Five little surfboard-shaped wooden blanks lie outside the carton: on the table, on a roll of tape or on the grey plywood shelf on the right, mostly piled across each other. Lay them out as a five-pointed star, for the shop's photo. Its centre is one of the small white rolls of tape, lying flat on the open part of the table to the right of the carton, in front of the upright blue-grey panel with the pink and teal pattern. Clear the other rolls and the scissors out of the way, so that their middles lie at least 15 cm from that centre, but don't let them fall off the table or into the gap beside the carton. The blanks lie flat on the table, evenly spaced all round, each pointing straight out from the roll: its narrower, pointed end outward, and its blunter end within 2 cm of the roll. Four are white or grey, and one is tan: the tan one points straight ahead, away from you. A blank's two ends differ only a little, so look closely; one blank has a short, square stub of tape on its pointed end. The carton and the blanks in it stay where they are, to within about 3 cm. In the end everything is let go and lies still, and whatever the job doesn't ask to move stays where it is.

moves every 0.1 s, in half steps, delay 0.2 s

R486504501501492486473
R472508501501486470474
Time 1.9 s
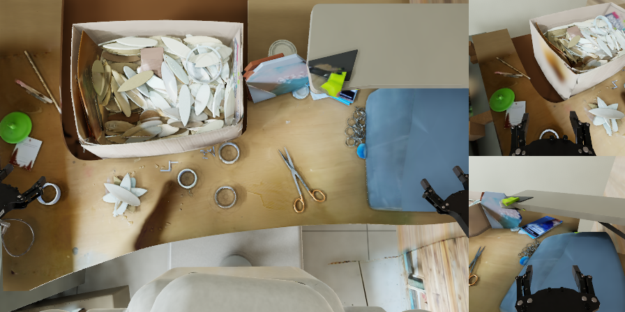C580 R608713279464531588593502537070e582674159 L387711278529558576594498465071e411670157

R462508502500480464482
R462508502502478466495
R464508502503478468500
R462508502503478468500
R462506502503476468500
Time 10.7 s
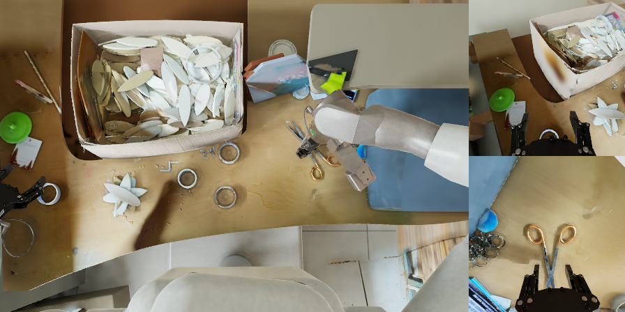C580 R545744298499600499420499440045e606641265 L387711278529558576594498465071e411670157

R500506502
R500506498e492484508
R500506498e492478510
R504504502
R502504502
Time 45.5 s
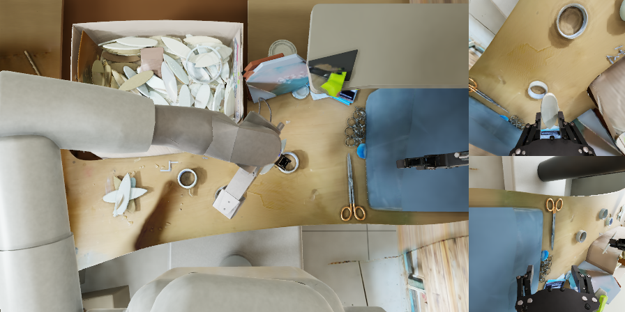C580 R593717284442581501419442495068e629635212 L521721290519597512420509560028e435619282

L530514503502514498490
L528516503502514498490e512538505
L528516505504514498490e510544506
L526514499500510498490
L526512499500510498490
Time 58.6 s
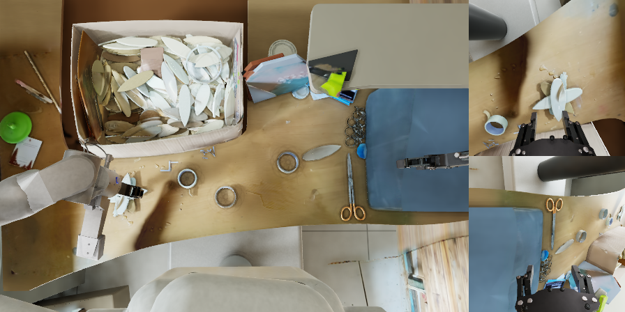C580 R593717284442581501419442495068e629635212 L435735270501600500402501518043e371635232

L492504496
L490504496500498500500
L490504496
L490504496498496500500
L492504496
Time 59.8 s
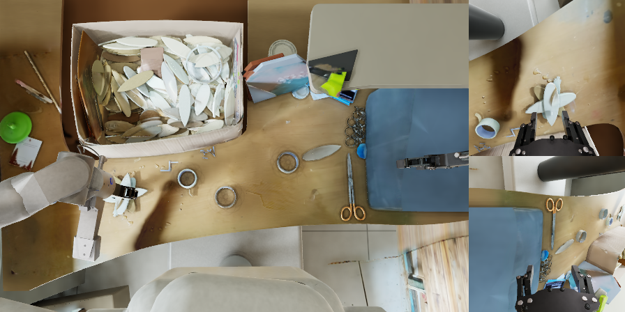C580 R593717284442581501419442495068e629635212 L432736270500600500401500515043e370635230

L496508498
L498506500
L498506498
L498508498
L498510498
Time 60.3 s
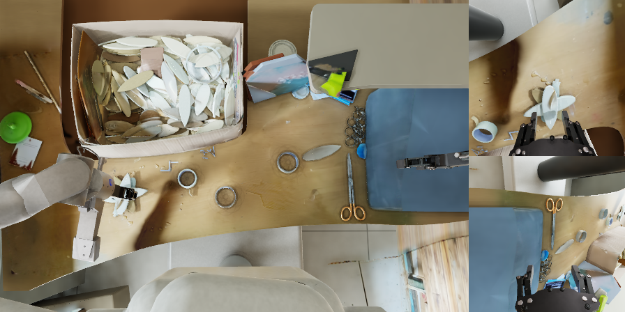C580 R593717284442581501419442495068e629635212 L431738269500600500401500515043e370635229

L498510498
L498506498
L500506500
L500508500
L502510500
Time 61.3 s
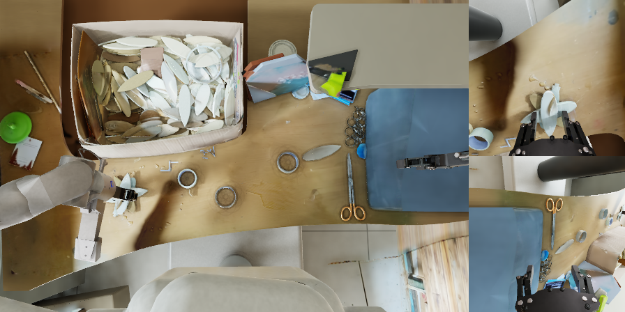C580 R593717284442581501419442495068e629635212 L430742269500600499401500515043e370636230

L502506500
L502506500
L502506500
L500500500
hold
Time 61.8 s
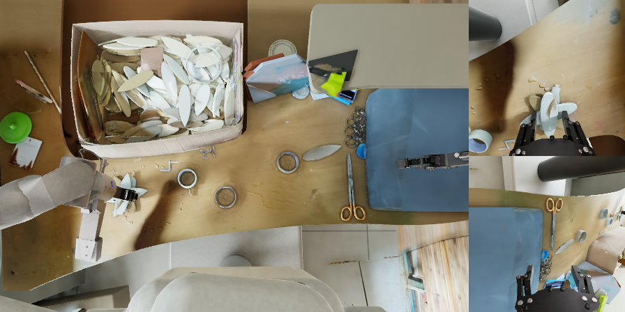C580 R593717284442581501419442495068e629635212 L430743269500600500401500515043e371636231

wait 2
L500498500500500500473
L500498500500500500473
L500500500500500500481
L500500500500500500488
L500500500500500500488
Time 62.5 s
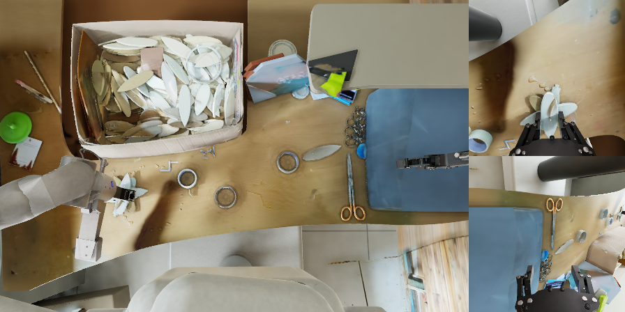C580 R593717284442581501419442495068e629635212 L430743269500600499401500515029e371636231

L500500500500500500488
L500492500
L500486500
L500472502
L500460504
L500472506
L500490506
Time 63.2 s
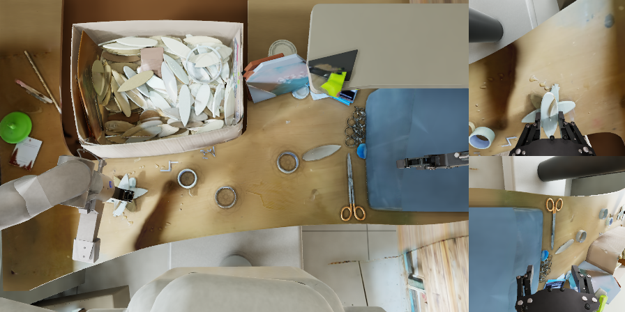C580 R593717284442581501419442495068e629635212 L430738268500600498401500515029e370636229

hold
hold
L516488503500492500490
L530476507500484500490
L553462516502478500490
L565454519502474500490
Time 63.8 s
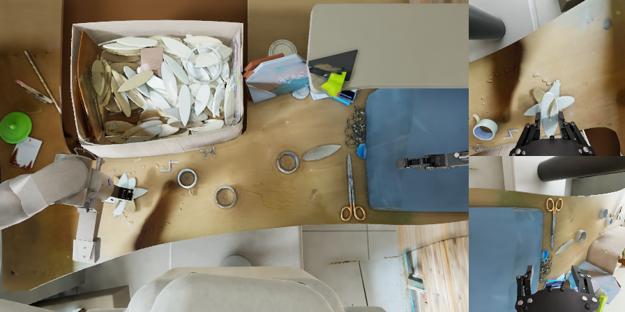C580 R593717284442581501419442495068e629635212 L433735269500600498400500508029e371635231

L577444520502470500490
L583440522504464500490
L587438526504464500490
L587438526502464500490
L563458523502476502490
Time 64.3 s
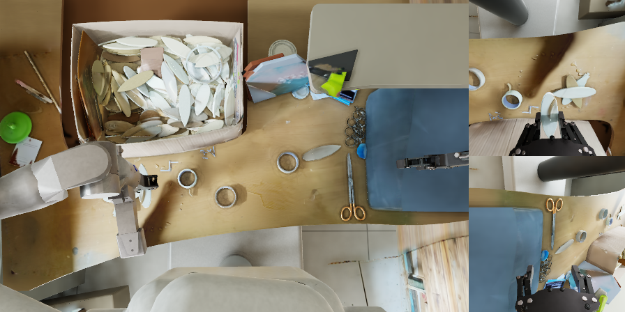C580 R593717284442581501419442495068e629635212 L451722273500600499403500476029e376632244

L541476518504488500490e534468546
L529486511502488500490e528462533
L525486513502488502490
L527488513500488502490
L529488511500488500490
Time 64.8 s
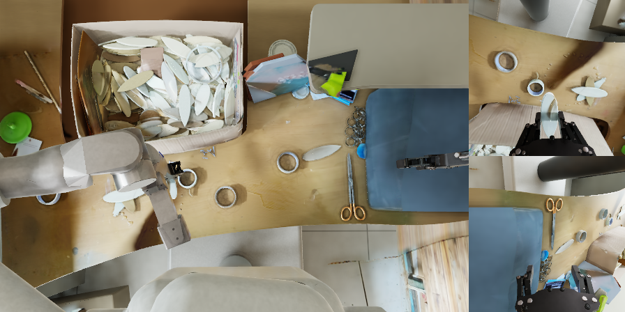C580 R593717284442581501419442495068e629635212 L462715276500600500408500460029e385627257

L520490509502492500490e525464519
L520500507502492500490e529458523
L519506513502490502490
L525510511500488502490
L527512511500488500490
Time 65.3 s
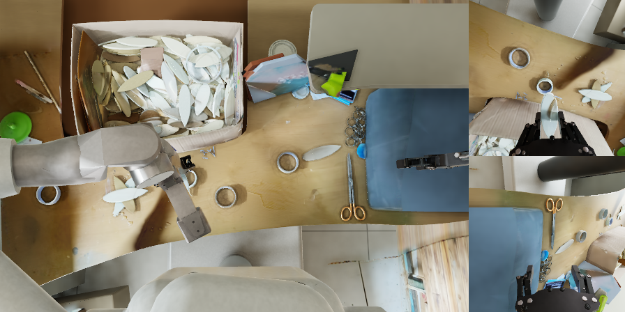C580 R593717284442581501419442495068e629635212 L468714278500600500412500452029e391621263

L528514509500488500490e537480526
L528514507500488500490e539474526
L517508511502492502490
L516510509500492500490
L522512509500490500490
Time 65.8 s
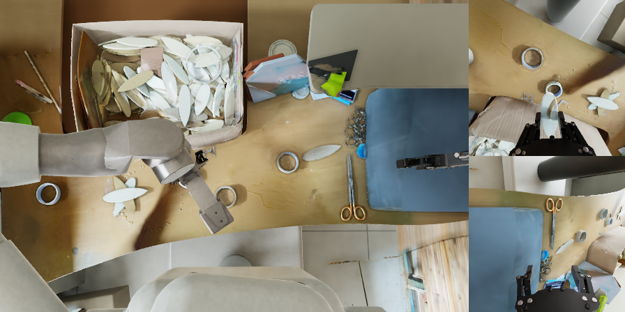C580 R593717284442581501419442495068e629635212 L474717280500600500418500443029e399619269

L526516509500488500490e535496522
L528516509500488500490e537494520
L525514513500488502490
L527514511500488500490
L524514507500490500490
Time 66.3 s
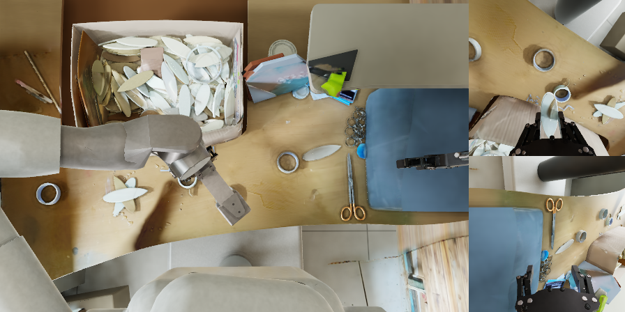C580 R593717284442581501419442495068e629635212 L480720283500600500424499434029e405619274

L522514505500490500490
L524514507500490500490
L526516509500490498490
L528516509500488498490
L528516509500488500490
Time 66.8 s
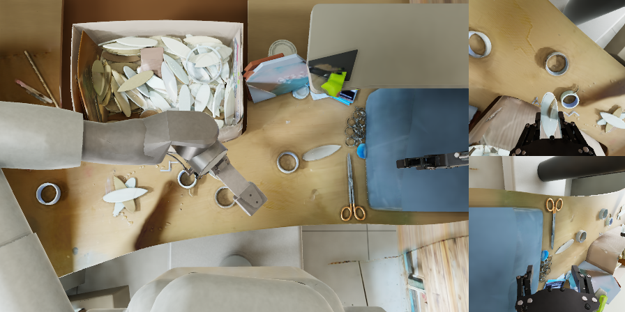C580 R593717284442581501419442495068e629635212 L485723285500600500431500428029e411623277

L528516509500488500490
L524514507500490500490
L524514507500490500490
L526514509500488500490
L526516509500488500490
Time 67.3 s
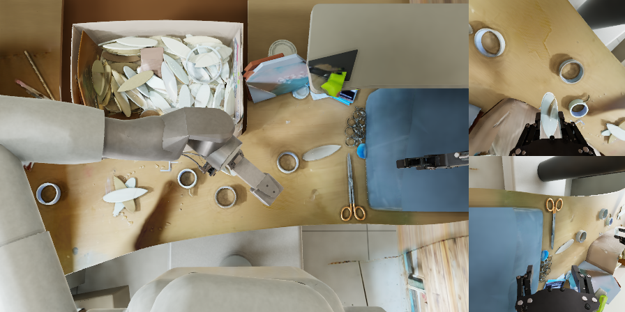C580 R593717284442581501419442495068e629635212 L491727287500600500439500421029e417628280

L526516509500488498490
L528516509498488498490
L528516509498488500490
L524514507500490500490
L524514507500490500490
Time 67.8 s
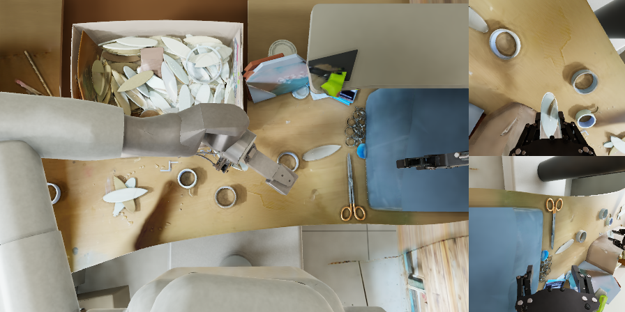C580 R593717284442581501419442495068e629635212 L497730290500600500448500415029e422633282

L524514509500488500490
L526516509500488500490
L526516509500488498490
L528516509500488498490
L526514509500488500490e530510503
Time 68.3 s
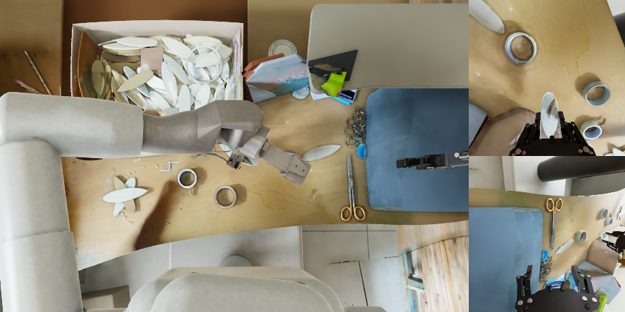C580 R593717284442581501419442495068e629635212 L503734293500600500457500410029e428637283

L524514507500490500490e528506503
L516514507500492500490
L512516505500492500490
L514516503500494500490
L514514501500494500490
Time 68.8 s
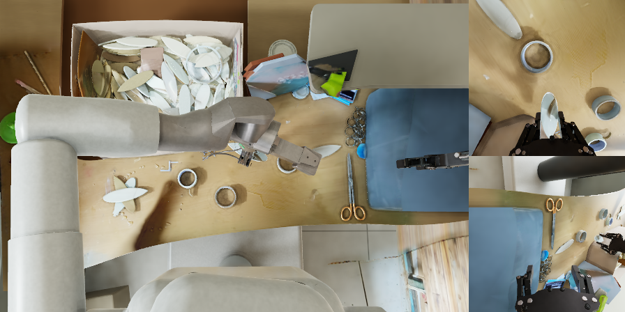C580 R593717284442581501419442495068e629635212 L507737295500600501465501406029e433640283

L512514501
L510512502498496500490
L510510502498496500490
L510510500500496500490
L510510500500496500490
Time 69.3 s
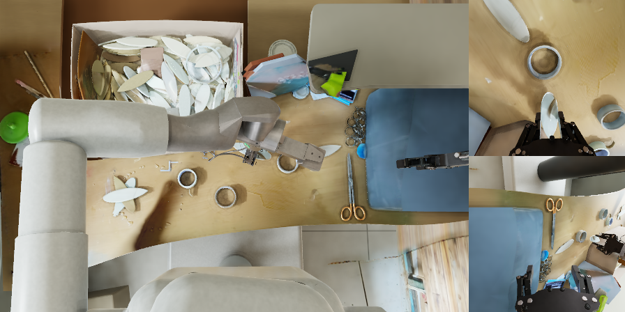C580 R593717284442581501419442495068e629635212 L509740296500600500469500405029e435643283

L506506498
L504506500e508492502
L504508498e508492502
L500508504
L502508500
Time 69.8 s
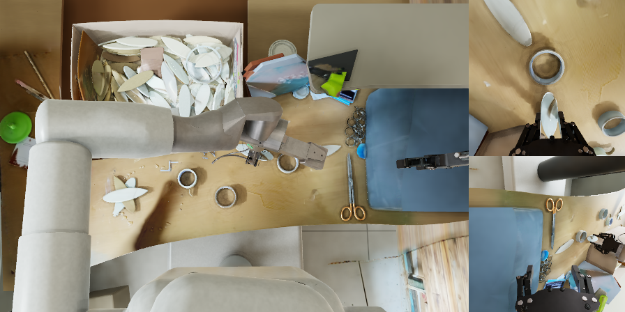C580 R593717284442581501419442495068e629635212 L510742296500600500471500404029e437644283

L502510500
L502512498
L502510498
L504508498
L504508498
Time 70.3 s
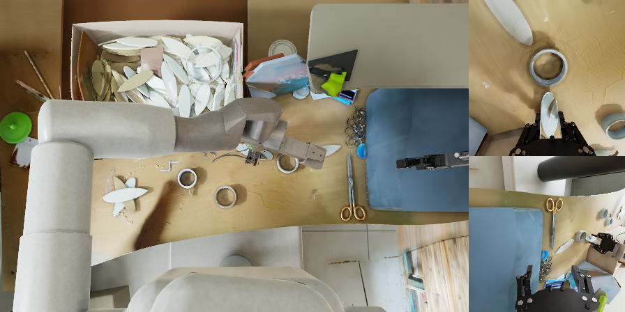C580 R593717284442581501419442495068e629635212 L510744296500600500471500404029e438645283

L502510500
L502506500500500500516
L502502498500500500516e504492502
L502502498500500500513e504492502
hold
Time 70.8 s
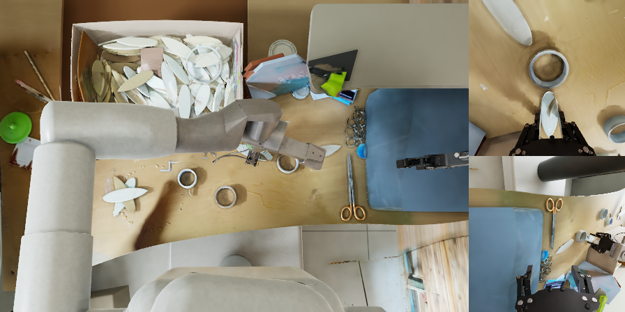C580 R593717284442581501419442495068e629635212 L510746296500600500471500404041e438645283

hold
hold
hold
hold
hold
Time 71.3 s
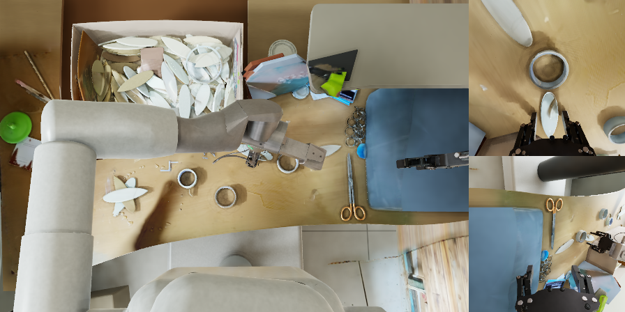C580 R593717284442581501419442495068e629635212 L511746296500600500471500404043e439644283

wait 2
L500480500
L500460500
L483444487500496498500
L465438474500490498500
L440434457500486500500
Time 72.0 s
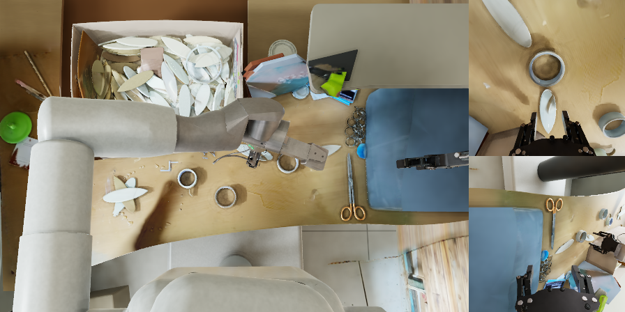C580 R593717284442581501419442495068e629635212 L510740294500600500472500404043e436640283

L428430447502486500500
L442452463502490500500
L455472488504494502500e470446491
L468484491
L472486491502496500500
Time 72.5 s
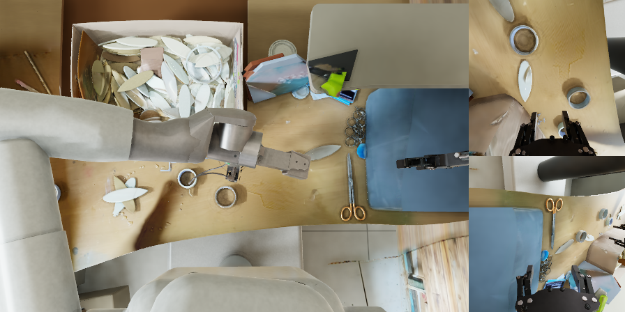C580 R593717284442581501419442495068e629635212 L497727285500600500482500402043e423631282

L471488489
L471488489500496500500
L471488489500494500500e482472491
L471488489e484470491
L472494493502496502500
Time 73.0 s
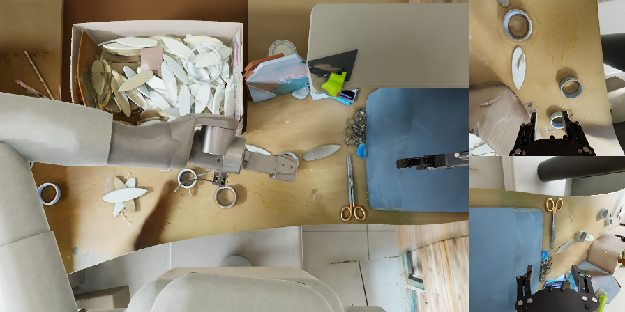C580 R593717284442581501419442495068e629635212 L490725281501600499486499401043e417626280

L472502491
L469506489500496500500e482480491
L469506487498494500500e485472489
L466502494
L468504493502496500500
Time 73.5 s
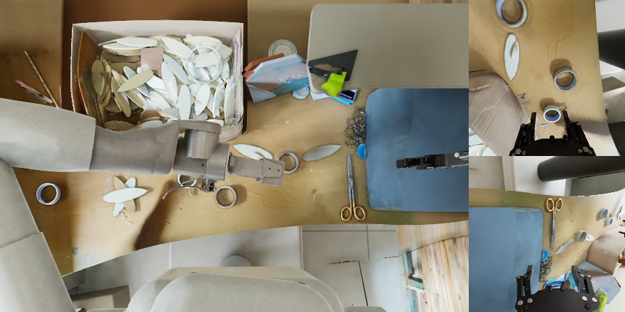C580 R593717284442581501419442495068e629635212 L484725279500600500489500401043e413622278

L470504491502494500500
L471506487498494500500e491470488
L480504491e508456494
L476502501502498502500
L472504495502496502500
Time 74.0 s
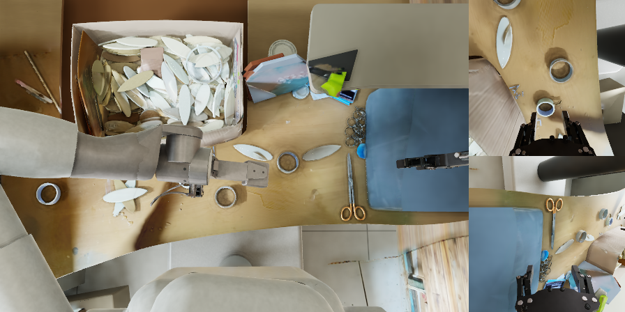C580 R593717284442581501419442495068e629635212 L477726277501600499493499400043e409618275

L469506489e491476488
L470506491500496500500e493470488
L468504495502496502500
L468506493500494500500
L470506491498494500500
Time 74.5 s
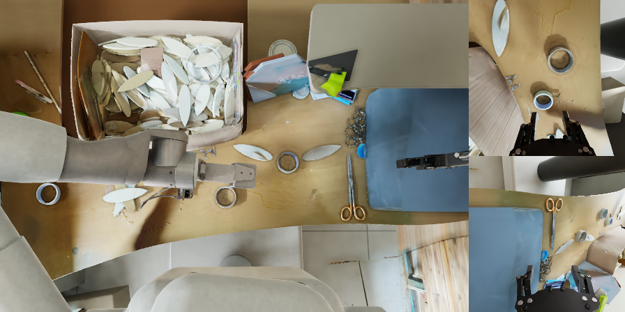C580 R593717284442581501419442495068e629635212 L471727276500600501496501400043e407613272

L470506491500494500500
L480504493
L480504495500496500500
L476504495
L470506495500496500500
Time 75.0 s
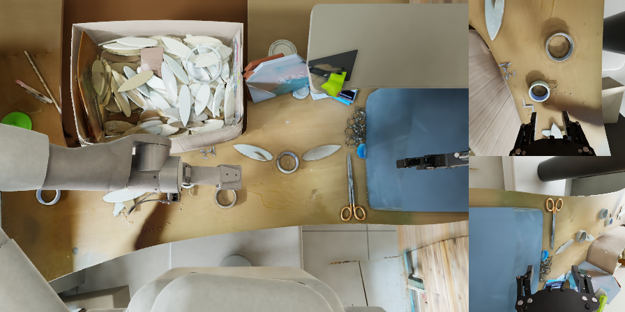C580 R593717284442581501419442495068e629635212 L465729274500600500500500400043e401613269

L470506491498494500500
L470506491498494500500
L472504493500494500500
L472504493e461520474
L472506493500496500500e457524470
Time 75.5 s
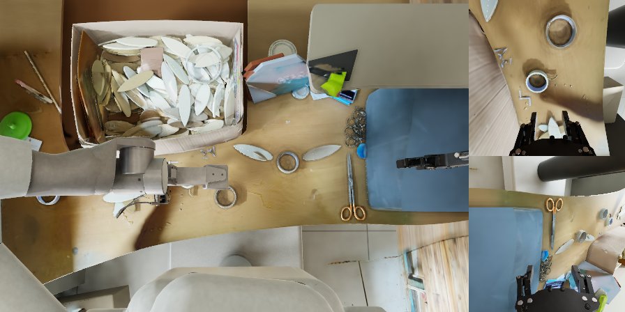C580 R593717284442581501419442495068e629635212 L457730273500600500505500400043e396613265

L481506489498494498500
L482504491
L476506493498496500500
L470506493498494500500e467518469
L470506493e462524464
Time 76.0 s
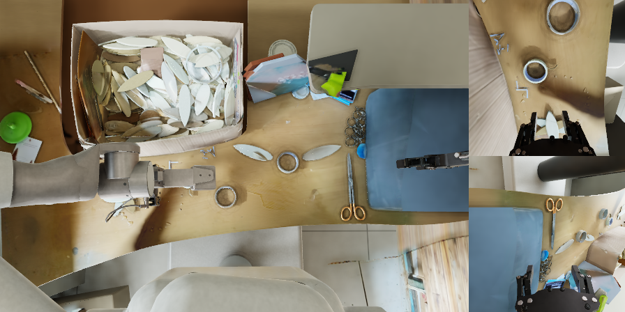C580 R593717284442581501419442495068e629635212 L451732272500600500507500400043e389616259

L471508487498494498500
L471508489498494500500
L472506491500494500500
L474504493500494500500e466524458
L482502493e468530461
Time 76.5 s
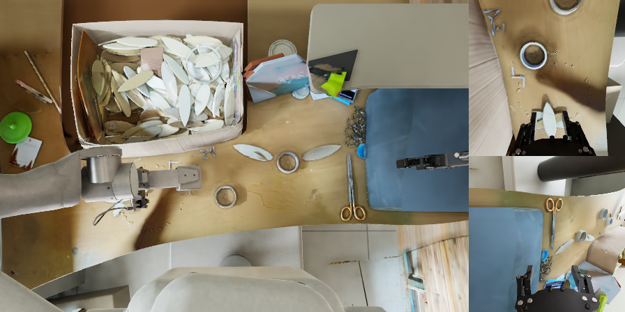C580 R593717284442581501419442495068e629635212 L444733271500600500511501401043e382619252

L486506493
L484506493500496498500
L480506493e478520465
L482504495500496500500e478524465
L484506493
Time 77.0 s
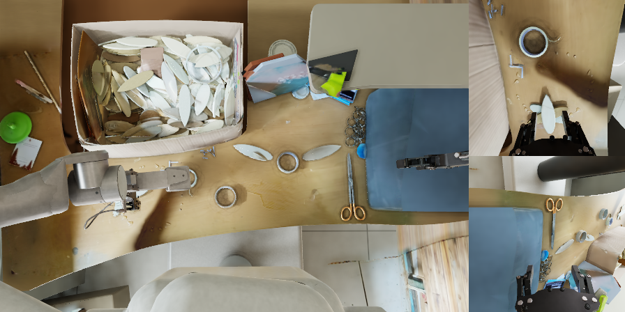C580 R593717284442581501419442495068e629635212 L439734270500600501514501401043e377623246

L486506493498496500500
L488504495
L488502499e485522471
L488502499500498498500e484526467
L492504492498494498500
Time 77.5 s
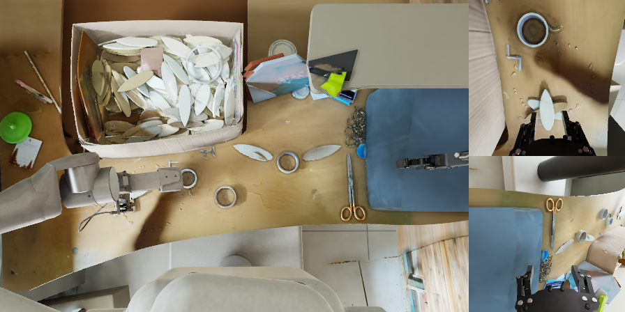C580 R593717284442581501419442495068e629635212 L435735270499600501515501401043e374626240

L492504496
L490504498
L490504496e491516476
L490502498500498500500e491520474
L492504494
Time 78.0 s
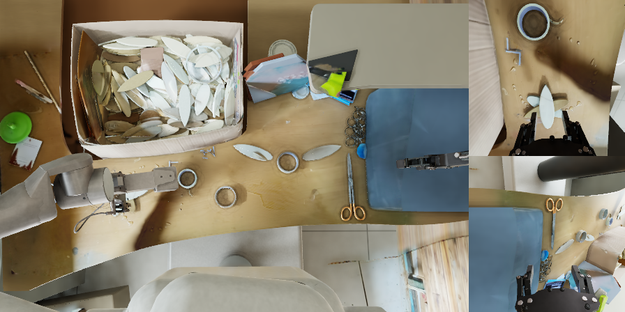C580 R593717284442581501419442495068e629635212 L433736269500600500517500401043e372629236

L492502496500496500500
L490502496
L490504496
L492504496
L494502498e495512482
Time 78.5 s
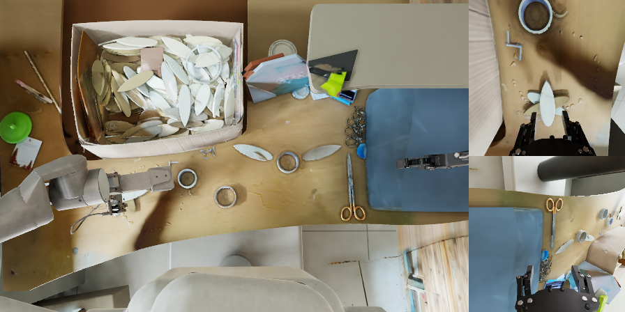C580 R593717284442581501419442495068e629635212 L431737268500600500519500402043e371632232

L496500498e495512484
L500500496
hold
hold
hold
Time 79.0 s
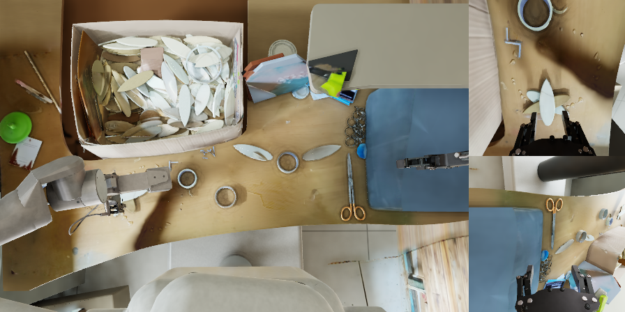C580 R593717284442581501419442495068e629635212 L430737268500600501519501402043e370633230

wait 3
L500504500
L500508502
L500510504
L500508506
L500506504
L502506504
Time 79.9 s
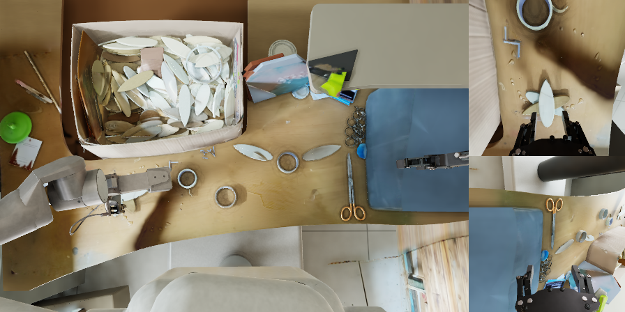C580 R593717284442581501419442495068e629635212 L430739268500600500520500402043e370633231

L502508504
L502510506
L500510506
L500506506
L500506504
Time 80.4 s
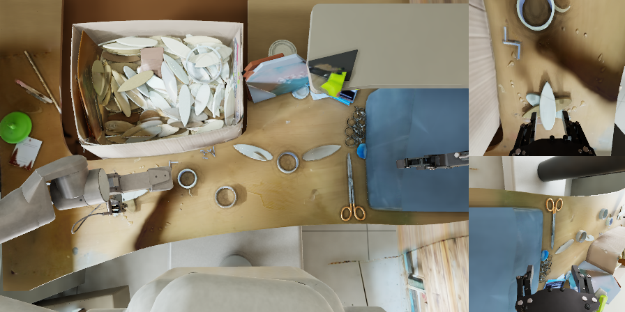C580 R593717284442581501419442495068e629635212 L430741269500600500520500402043e371634232

L502508502
L502510502
L502510502
L500508502
L500506502
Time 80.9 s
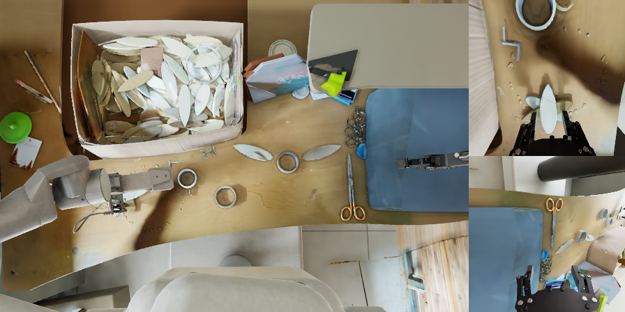C580 R593717284442581501419442495068e629635212 L431742269500600500520500402043e371634233

L500506502
L502506502
L502506502
L500506504
L500506504
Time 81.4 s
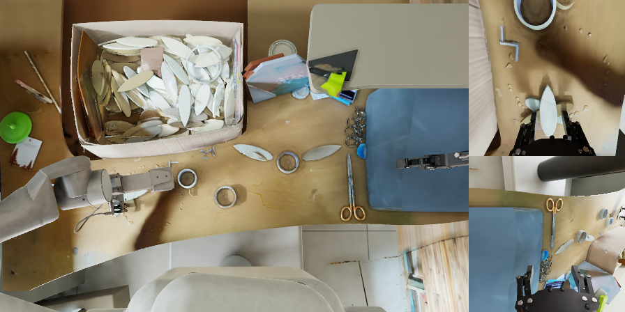C580 R593717284442581501419442495068e629635212 L431744269500600500520500402043e371635234

L500500500
hold
hold
hold
L500500500500500500472
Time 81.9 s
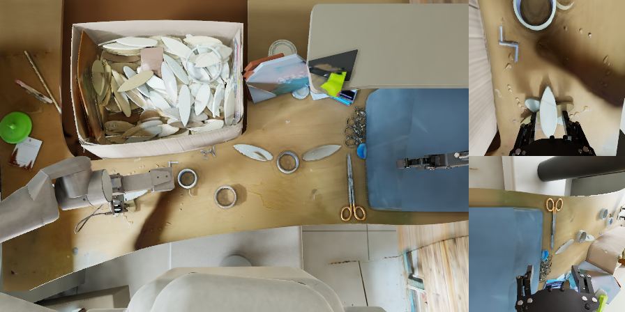C580 R593717284442581501419442495068e629635212 L431744269500600500519500402043e371635234

L500500500500500500472
L498500502500500500481
L500498502500500500488
L500498502500500500488
L500500502500500500488
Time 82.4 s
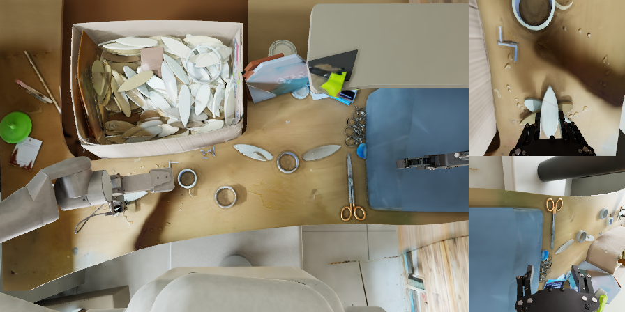C580 R593717284442581501419442495068e629635212 L431744268500600500519500402029e371635234

L500492500
L500486500
L500472500
L500462500
L500472502
L500490504
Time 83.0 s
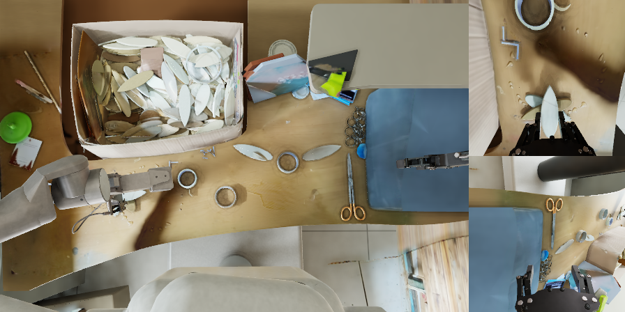C580 R593717284442581501419442495068e629635212 L430739268500600499519499402029e371634232

hold
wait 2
L514486499494512500490
L528474499490524498490
L542466506492534498490
L548468508492538498490
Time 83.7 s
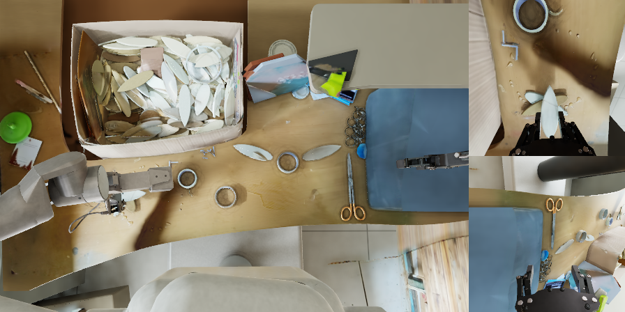C580 R593717284442581501419442495068e629635212 L433736268501600495512495401029e372631235

L554466508494540498490
L552462508496540498490e526484553
L554460508498542498490e528486549
L558462505498542498490
L558462503500542498490
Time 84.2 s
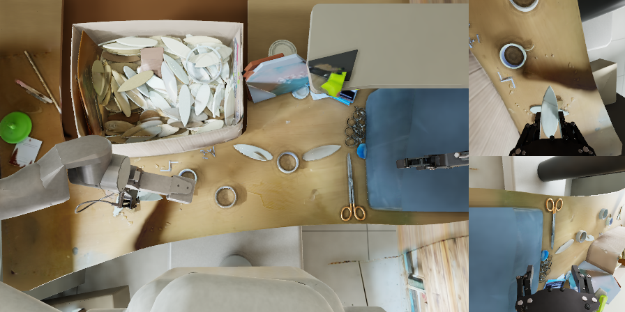C580 R593717284442581501419442495068e629635212 L446727269499599489477489403029e378626248

L556462507502540498490
L544474506502532498490
L534484504502526498490
L528490503504522498490
L528490503504520498490
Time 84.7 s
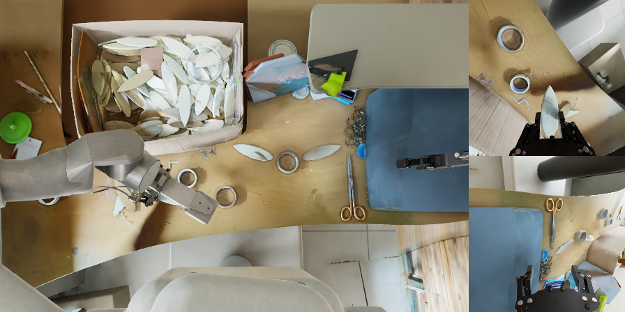C580 R593717284442581501419442495068e629635212 L458720269498599489449490415029e386621258

L530496501502522498490e529480525
L530500503502522498490e533480527
L528504505504522498490
L526504503502520498490
L526508501502520498490
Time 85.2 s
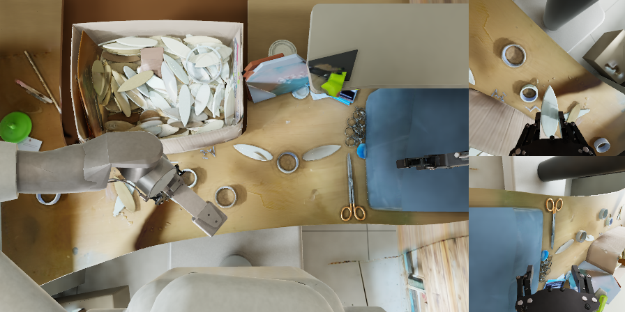C580 R593717284442581501419442495068e629635212 L465719270498600493434493425029e392618264

L528510501502520498490
L530510499502520498490
L528510501502520498490
L528510501502520500490
L530510501504522500490e537494522
